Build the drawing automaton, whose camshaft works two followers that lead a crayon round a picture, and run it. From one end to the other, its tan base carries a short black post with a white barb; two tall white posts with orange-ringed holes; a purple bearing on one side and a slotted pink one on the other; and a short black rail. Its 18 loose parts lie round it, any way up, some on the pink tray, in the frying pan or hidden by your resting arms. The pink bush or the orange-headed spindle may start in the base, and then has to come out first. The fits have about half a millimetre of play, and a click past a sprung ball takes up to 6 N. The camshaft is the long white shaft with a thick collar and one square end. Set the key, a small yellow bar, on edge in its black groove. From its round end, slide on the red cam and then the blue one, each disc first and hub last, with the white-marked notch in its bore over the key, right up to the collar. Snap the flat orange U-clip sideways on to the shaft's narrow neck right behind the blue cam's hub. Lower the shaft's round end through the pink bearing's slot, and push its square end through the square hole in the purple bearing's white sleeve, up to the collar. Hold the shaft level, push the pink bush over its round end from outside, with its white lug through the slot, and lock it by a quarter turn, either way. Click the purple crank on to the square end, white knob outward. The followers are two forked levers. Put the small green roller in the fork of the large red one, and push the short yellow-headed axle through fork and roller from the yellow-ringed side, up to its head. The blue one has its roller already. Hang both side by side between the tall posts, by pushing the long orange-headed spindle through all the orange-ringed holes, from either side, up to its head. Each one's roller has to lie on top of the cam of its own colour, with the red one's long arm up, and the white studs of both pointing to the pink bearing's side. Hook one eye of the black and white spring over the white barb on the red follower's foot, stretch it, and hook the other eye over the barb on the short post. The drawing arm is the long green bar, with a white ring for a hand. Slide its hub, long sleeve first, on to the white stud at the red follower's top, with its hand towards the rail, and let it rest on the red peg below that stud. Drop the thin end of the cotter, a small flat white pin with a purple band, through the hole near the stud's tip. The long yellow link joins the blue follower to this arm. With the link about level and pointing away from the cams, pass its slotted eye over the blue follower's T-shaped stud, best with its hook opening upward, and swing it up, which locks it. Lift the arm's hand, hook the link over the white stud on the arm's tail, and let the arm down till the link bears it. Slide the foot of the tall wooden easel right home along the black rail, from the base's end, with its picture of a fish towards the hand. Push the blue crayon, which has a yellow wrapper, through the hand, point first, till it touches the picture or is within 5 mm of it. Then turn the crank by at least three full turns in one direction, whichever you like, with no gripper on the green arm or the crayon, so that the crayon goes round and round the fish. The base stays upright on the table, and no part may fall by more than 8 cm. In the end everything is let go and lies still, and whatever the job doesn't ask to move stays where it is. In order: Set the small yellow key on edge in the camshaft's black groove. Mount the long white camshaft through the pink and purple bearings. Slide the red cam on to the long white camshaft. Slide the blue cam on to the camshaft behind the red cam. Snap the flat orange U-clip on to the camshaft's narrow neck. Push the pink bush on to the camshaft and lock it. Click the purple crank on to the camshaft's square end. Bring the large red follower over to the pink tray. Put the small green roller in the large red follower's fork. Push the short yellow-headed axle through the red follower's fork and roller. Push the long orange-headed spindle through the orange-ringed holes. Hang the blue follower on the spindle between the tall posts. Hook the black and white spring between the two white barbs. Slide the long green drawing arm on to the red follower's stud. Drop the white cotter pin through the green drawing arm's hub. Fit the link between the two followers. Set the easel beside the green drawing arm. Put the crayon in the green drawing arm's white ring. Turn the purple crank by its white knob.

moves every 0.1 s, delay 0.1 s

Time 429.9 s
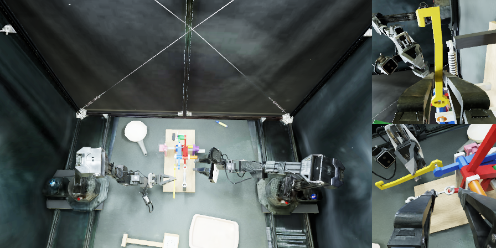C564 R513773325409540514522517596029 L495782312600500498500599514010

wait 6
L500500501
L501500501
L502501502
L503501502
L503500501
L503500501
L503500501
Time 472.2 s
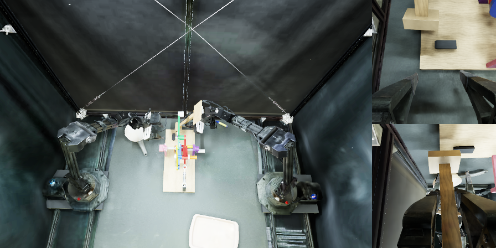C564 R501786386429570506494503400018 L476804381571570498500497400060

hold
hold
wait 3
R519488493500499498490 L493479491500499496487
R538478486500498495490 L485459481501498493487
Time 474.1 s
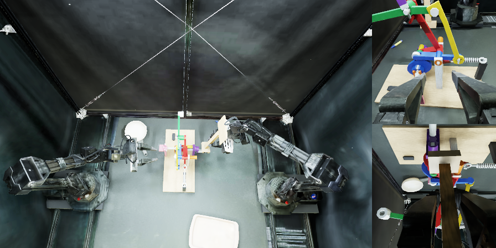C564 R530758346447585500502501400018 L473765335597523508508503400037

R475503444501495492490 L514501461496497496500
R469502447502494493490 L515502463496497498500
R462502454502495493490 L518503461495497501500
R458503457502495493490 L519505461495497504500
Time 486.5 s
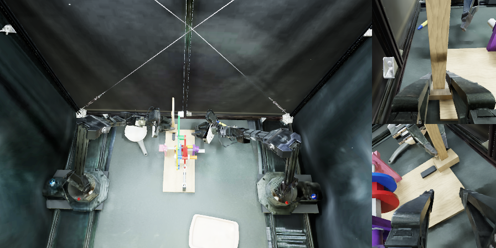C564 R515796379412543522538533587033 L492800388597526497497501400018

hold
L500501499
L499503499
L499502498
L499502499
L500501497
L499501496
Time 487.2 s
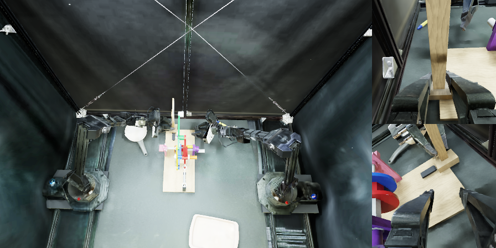C564 R515796379412543522538533587033 L492800388597526497497501400018

L499501494
L499501491
L499501490
L499501488
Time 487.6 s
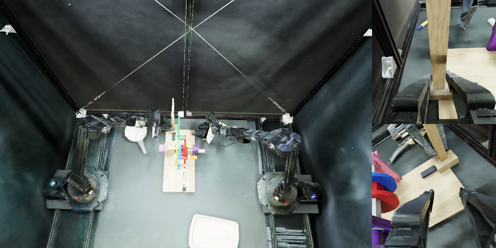C564 R515796379412543522538533587033 L492800388597525498498501400018

L500500489
L500499491
L500500492
L500501492
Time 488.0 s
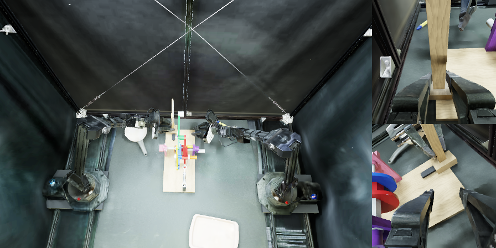C564 R515796379412543522538533587033 L492800387597525498498501400018

L500500492
L499500492
L499500495
L500500496
hold
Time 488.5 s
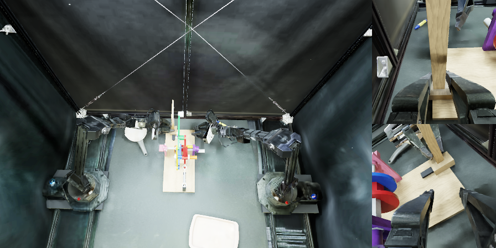C564 R515796379412543522538533587033 L492800385597526497497501400018

hold
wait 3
L500500496
L500500492
L500501489
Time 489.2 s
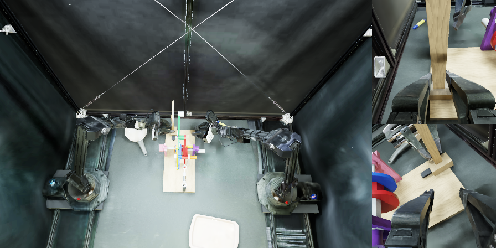C564 R515796379412543522538533587033 L492800384596526497497501400018

L500501489
L500500490
L500501488
L500500493
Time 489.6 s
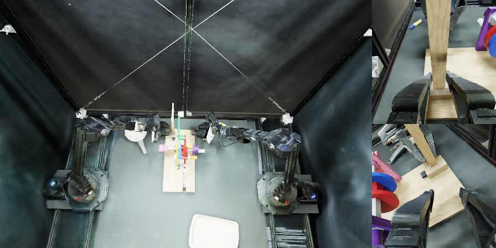C564 R515796379413543522538533587033 L492801381596526497497500400018

L500501496
hold
hold
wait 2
L500500498
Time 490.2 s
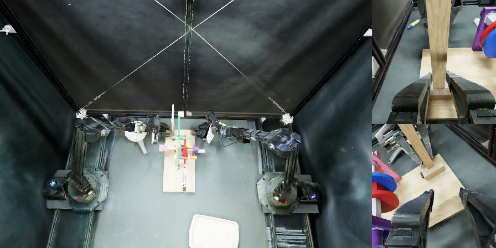C564 R515796379413543522538533587033 L492801379596526497497501400018

L500499496
L500500494
L500500493
L500501493
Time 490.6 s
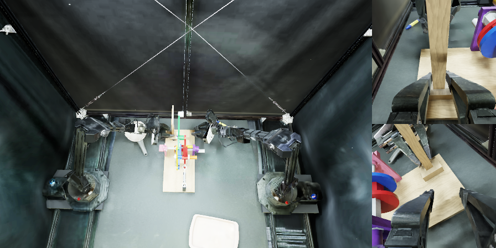C564 R515796379413543522538533587033 L492801378596526497497501400018

L500501493
L500500496
L500500497
L501500497
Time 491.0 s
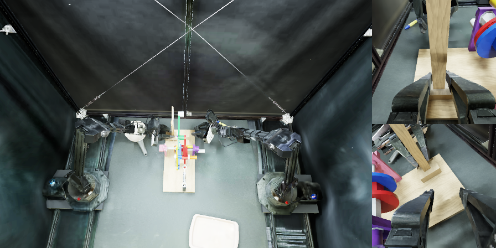C564 R515796379413543522538533587033 L492801377597526498498501400018

L500501497
L500500497
L500500497
L501499498
hold
L501500498
hold
L501500498
L501500498
hold
hold
L500500498
L500500498
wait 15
R523503504503501498496 L501500500500500500516
R546507507507502495500 L499499501500500500516
R564508513509504494500 L492498500500500500513
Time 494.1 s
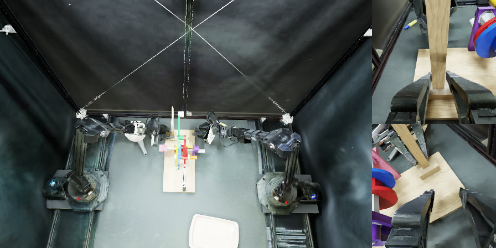C564 R518798379413544523538530588031 L492800376596526497497501400025

R569506515509504495500 L483497506
R568508512508504494500 L472495508
R568509510508504494500 L465494509
R567509509508503494500 L474497509
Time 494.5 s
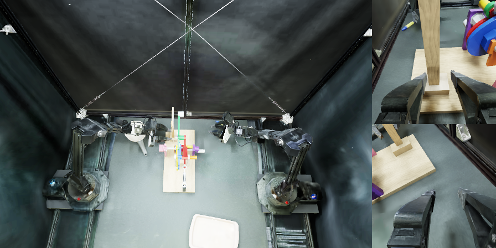C564 R541801384418547532544517588030 L487798374596526495495501400034

R567509509508503494500 L485500511499497500500
R567510509507504494500 L491503512499496501500
R567511508507504494500 L493503512499496501500
R543508503504502497500 L493503514499495500500
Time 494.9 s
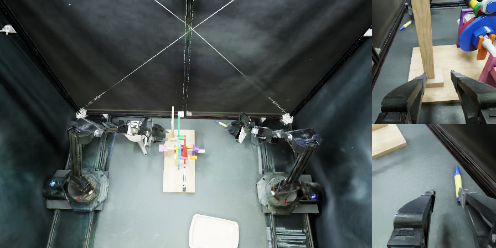C564 R564804389423549540548503588030 L484797373596526493493502400034

R520506498 L493503514499495500500
R502505493 L494503512499496500500
R499506492 L496504507
R500506493 L498503503
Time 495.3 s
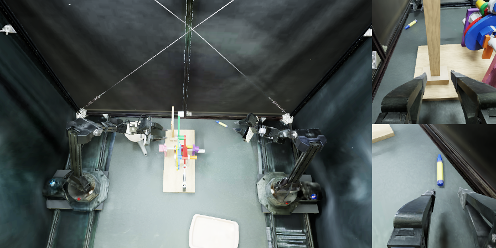C564 R572804390424549543549499587030 L482797376597526497496501400034

R500505495 L500503501
R499502498 L500502501
R500501498
hold
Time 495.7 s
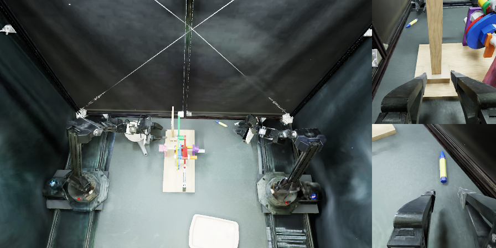C564 R572805389424549542549500587030 L482798376597526497497501400034

hold
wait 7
R491504505
R482508510500501499500
R477511513
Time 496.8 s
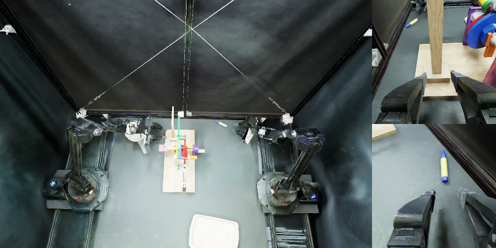C564 R571806389424550542549501587030 L482798376597526497497501400034

R477511515
R482509515
R486508514
R490505511
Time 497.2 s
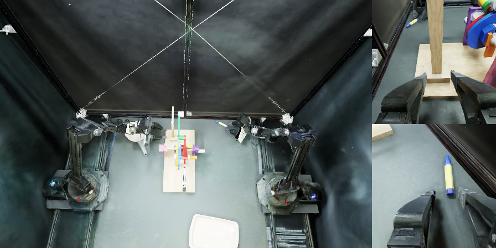C564 R563810392424551542549501587030 L482798376597526497497501400034

R493502509
R497500508
R499500506
R500500504
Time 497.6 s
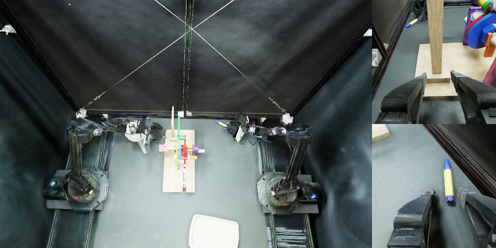C564 R561811394424550542549501587030 L482798376597526497497501400034

R500500504
R500500504
R500500505
R500501503
R501500502
hold
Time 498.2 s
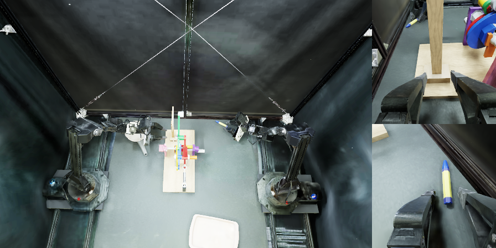C564 R561811394425550543549500587030 L482798376597526497497501400034

hold
hold
R500500500500500500470
R500500500500500500470
R501487500500500500483
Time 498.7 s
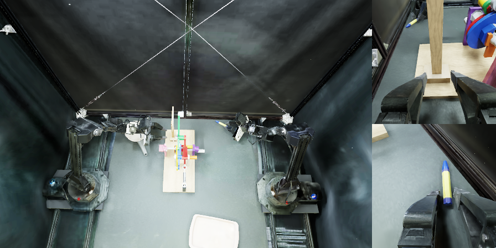C564 R561811395425550543549500587014 L482798376597526497497501400034

R501476499500500500490
R501465500501500500490
R500460501502500501490
R500472500
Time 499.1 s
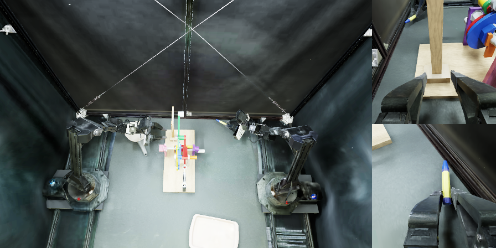C564 R561805395425551542549500587010 L482798376597526497497501400034

R501484500
R501491500
R500493500
R501493500
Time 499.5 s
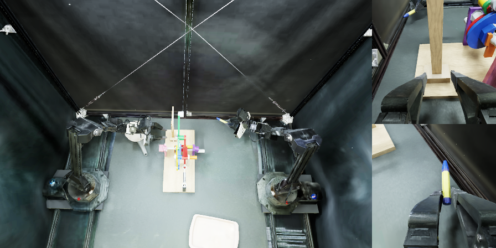C564 R561802394425551542549500587010 L482798376597526497497501400034

R501493500
R501495500
R500497499
hold
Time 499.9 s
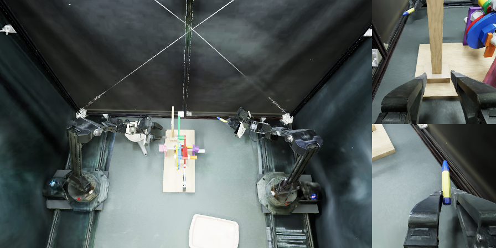C564 R561800395425550543549499587010 L482798376597526497497501400034

hold
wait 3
R487487502511495497491 L494485492508500500493
R472475504522490493491 L488469484517500499493
R461466502528487491491 L486458478524501498495
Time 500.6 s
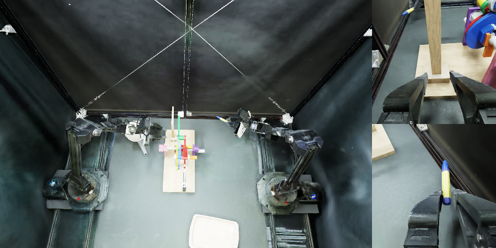C564 R560798395425549544547492588010 L481795375597526498497506400029

R456463502529487491491 L487456475527501498500
R459460501528488492491 L492456474529500499500
R460460499527489493491 L496458472531500499500
R460459496526489494491 L501457474533500499500
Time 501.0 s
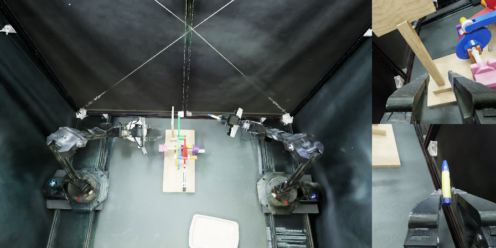C564 R547787395423542547529457586010 L477779369597522507497541409026

R460459493526490494491 L504456475535500499500
R461459490525490494491 L505458476535498500500
R462458487524491495491 L506460475534498500500
R463458485524491496491 L512465479533497500500
